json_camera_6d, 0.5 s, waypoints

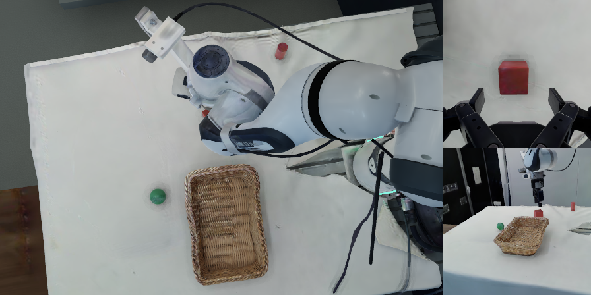R -21 -104 1106, 0 16 99, -57 -81 13, 88. Camera 1161, 1 -16 -99
{"arm": {"position": [-0.021, -0.104, 1.106], "rotation": [-0.824, 0.559, -0.095, -0.567, -0.813, 0.132], "gripper": 0.088}}

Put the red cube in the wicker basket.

{"arm": {"position": [-0.021, -0.091, 1.166], "rotation": [-0.824, 0.559, -0.093, -0.567, -0.813, 0.131], "gripper": 0.088}}
